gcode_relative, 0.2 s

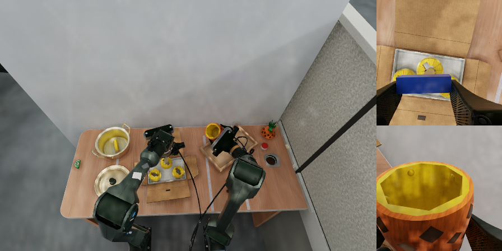R 436 -192 105, 83 45 -34, 56 -62 55, 82. L 299 50 167, 26 6 -96, 27 -96 2, 56. Camera -122 -37 1001, 56 -2 -83, -3 -100 0

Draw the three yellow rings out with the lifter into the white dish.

T1 G91 G1 X0.0 Y0.0 Z0.0 A0.0 B0.0 C0.0 S60.0
T2 G91 G1 X0.2 Y0.6 Z0.1 A0.1 B-0.1 C-0.4 S40.3
